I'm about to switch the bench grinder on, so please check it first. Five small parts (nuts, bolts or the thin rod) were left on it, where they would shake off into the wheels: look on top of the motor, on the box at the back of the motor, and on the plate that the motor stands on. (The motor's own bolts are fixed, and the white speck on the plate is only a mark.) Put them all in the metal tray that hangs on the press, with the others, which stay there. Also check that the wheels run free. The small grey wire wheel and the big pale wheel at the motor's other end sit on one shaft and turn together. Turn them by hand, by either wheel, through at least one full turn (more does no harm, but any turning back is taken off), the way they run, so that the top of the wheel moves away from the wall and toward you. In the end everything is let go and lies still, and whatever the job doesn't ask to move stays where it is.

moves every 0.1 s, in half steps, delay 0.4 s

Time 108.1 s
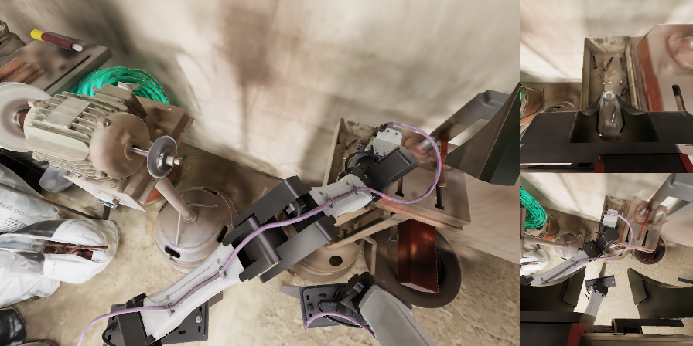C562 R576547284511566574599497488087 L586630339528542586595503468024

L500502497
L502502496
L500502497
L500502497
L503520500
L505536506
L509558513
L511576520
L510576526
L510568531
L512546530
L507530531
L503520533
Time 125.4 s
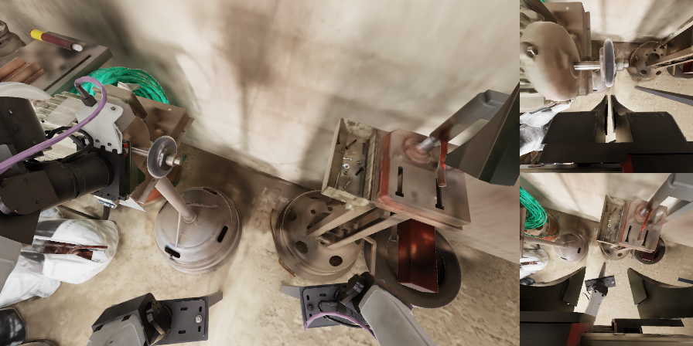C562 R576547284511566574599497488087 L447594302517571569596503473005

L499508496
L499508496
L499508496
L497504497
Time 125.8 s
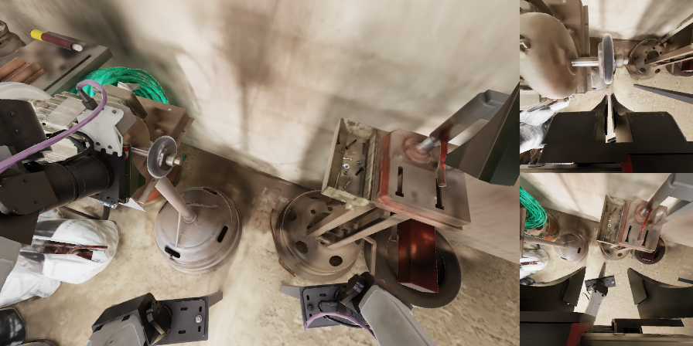C562 R576547284511566574599497488087 L447595301517572567596502473005

hold
hold
hold
hold
hold
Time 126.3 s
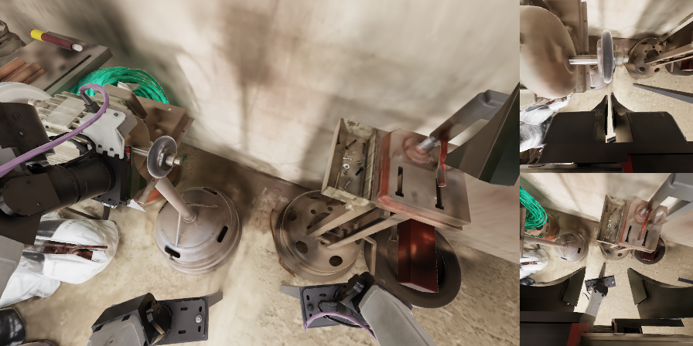C562 R576547284511566574599497488087 L447596300517573566596501474005

hold
L505474520484498504500
L510448537471494507500
L516434564470496509500
L520446569473492506500
L519468559472490502500
L514484536476490501500
L517500544479492501500
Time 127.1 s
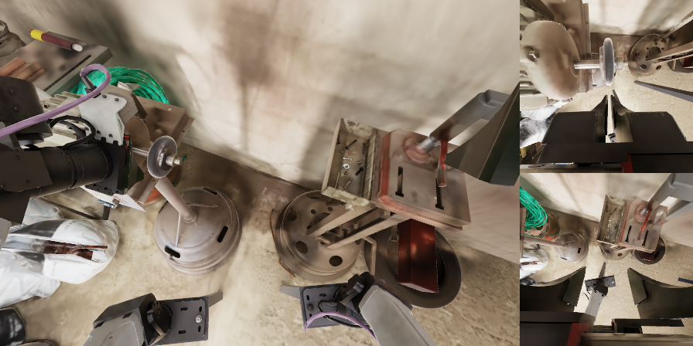C562 R576547284511566574599497488087 L447590305515577562596504472005

L522510553477492502500
L528512577477494502500
L523514560483494502500
L521530549480494502500
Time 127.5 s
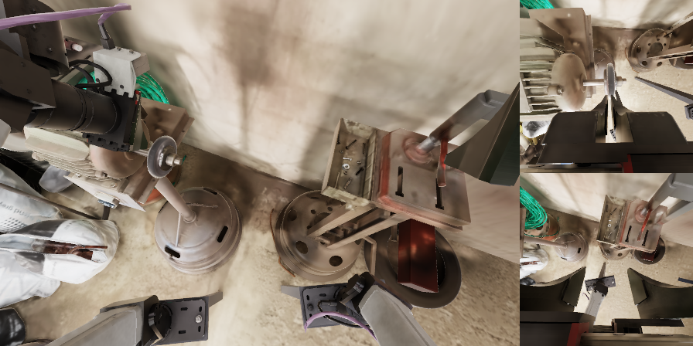C562 R576547284511566574599497488087 L449584315512583555596504473005

L521544546479496503500
L522546553480496502500
L517540528484498501500
L509520497492496500500
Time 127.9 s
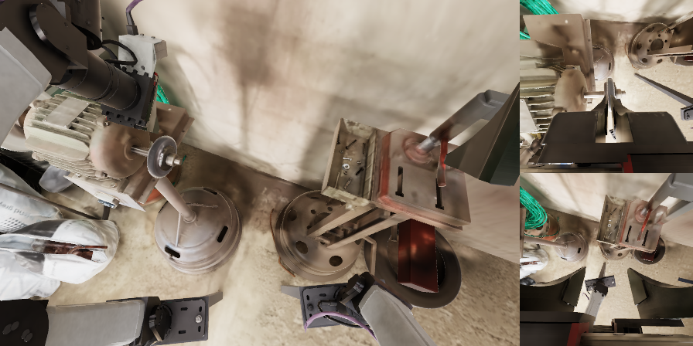C562 R576547284511566574599497488087 L453586326511588547596503472005

L501496472504496496500
L496486455512498495500
L492480445521498494500
L487482442523498492500
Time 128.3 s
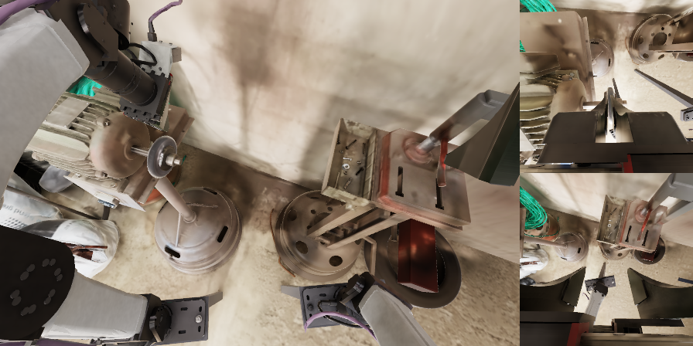C562 R576547284511566574599497488087 L454591332510591541596503471005

L489500444520500492500
L495514450517504489500
L497526459517506489500
L498534463516506491500
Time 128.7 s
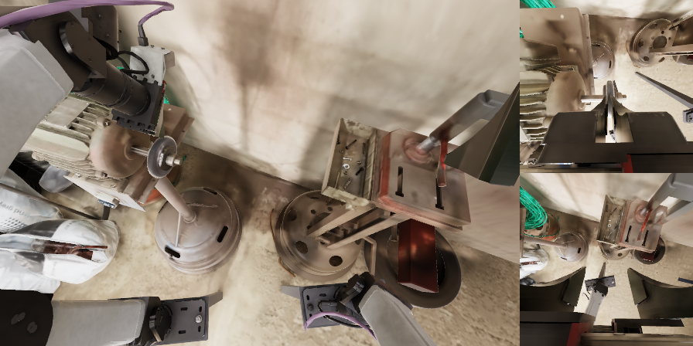C562 R576547284511566574599497488087 L453589325509587548596505473005

L501540472516506491500
L503540483519506491500
L507538499524508488500
L510534510530508488500
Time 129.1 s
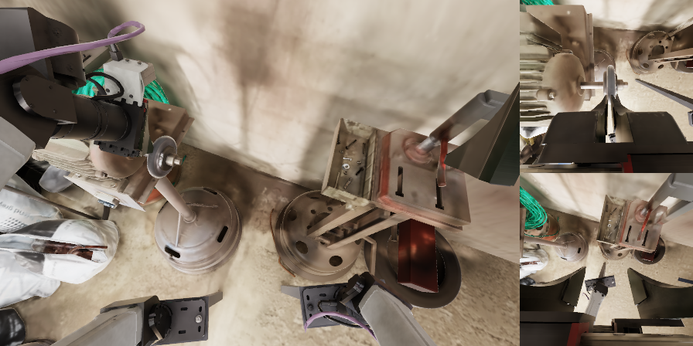C562 R576547284511566574599497488087 L449590314511580559597505476005

L513528520533510488500
L513520526534510490500
L507520507526510492500
L502524485517508495500
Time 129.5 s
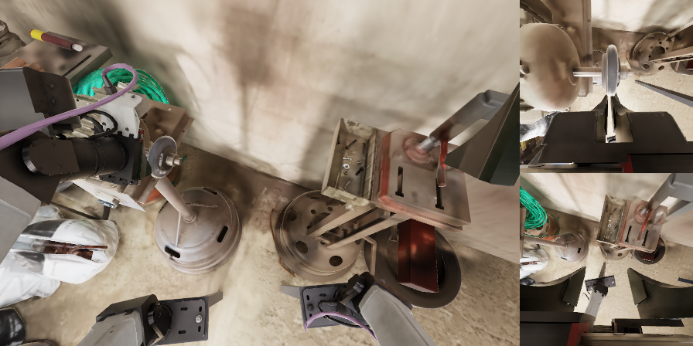C562 R576547284511566574599497488087 L448598307512578561597503477005

L502514479513508496500
L503476465504508496500
L500442450496510496500
L501400445490508495540
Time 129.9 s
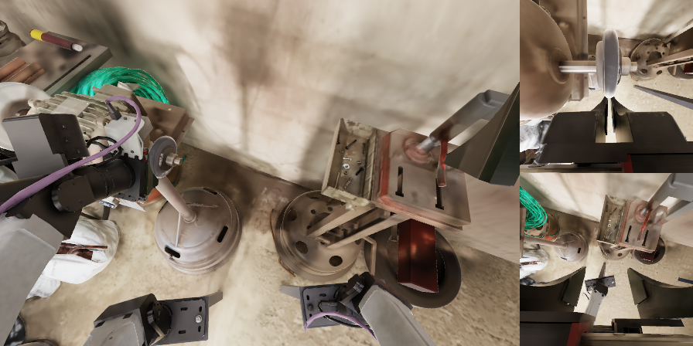C562 R576547284511566574599497488087 L448606304515573566597501476005

L505366446489508497540
L512356451486510497540
L514362451482508495540
L511384459480508494536
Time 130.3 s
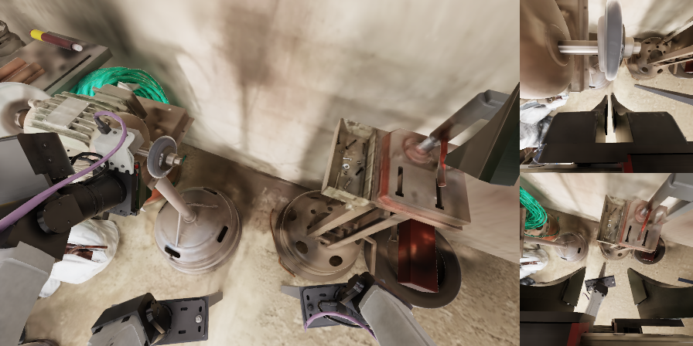C562 R576547284511566574599497488087 L444602297514573567597502477019

L508400468482506492518
L509448475483504491500
L515480481486504491500
L518506484488504490500
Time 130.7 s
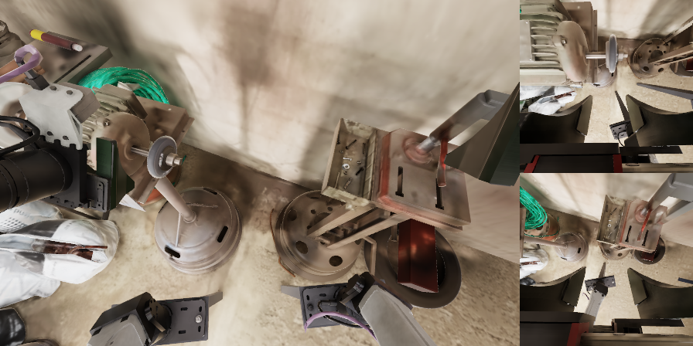C562 R576547284511566574599497488087 L443577294511573568597507476076

L513506493492504491500
L510500502495504494500
L508498506497504494500
L507496507
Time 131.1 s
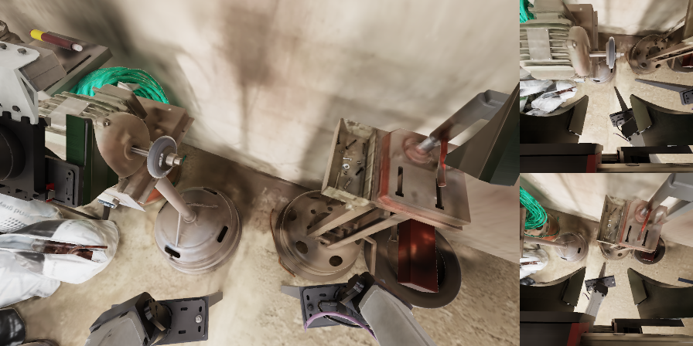C562 R576547284511566574599497488087 L442568291512576564597505476085

L507496504
L507494502
L506496503
L503498503
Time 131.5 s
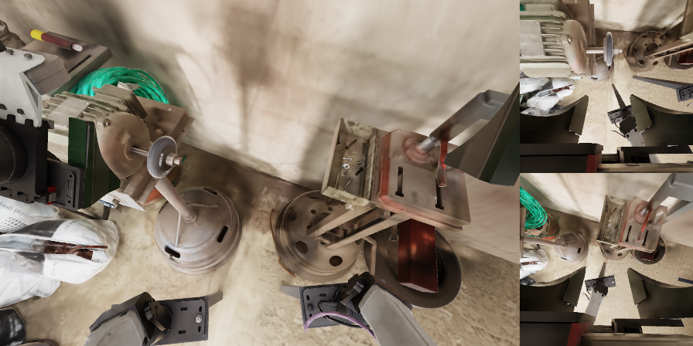C562 R576547284511566574599497488087 L443569290513578561597503475085

hold
hold
hold
hold
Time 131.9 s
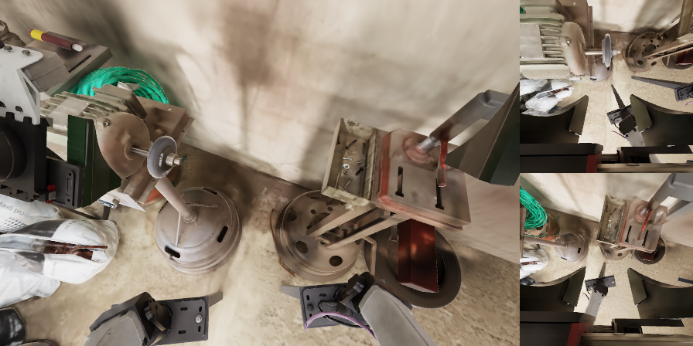C562 R576547284511566574599497488087 L444568290515578561597502474085

hold
hold
hold
hold
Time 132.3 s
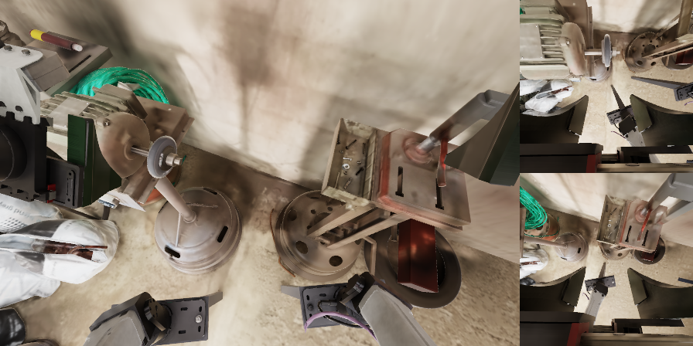C562 R576547284511566574599497488087 L444568290515578561597501474085

hold
hold
hold
hold
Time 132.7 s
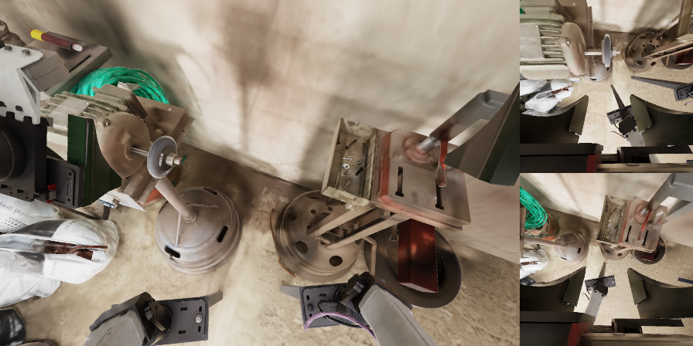C562 R576547284511566574599497488087 L444568290515578561597501474085

hold
hold
hold
hold
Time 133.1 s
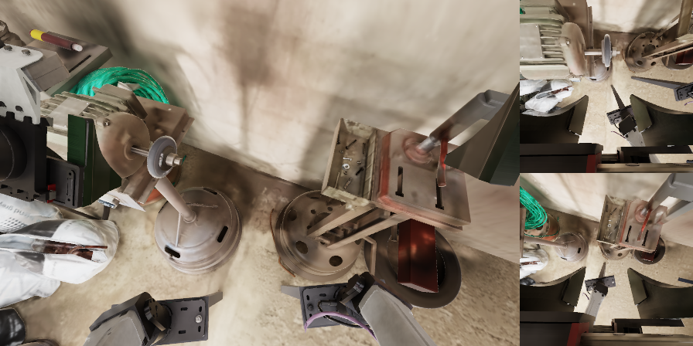C562 R576547284511566574599497488087 L444568290515578561597501474085

done
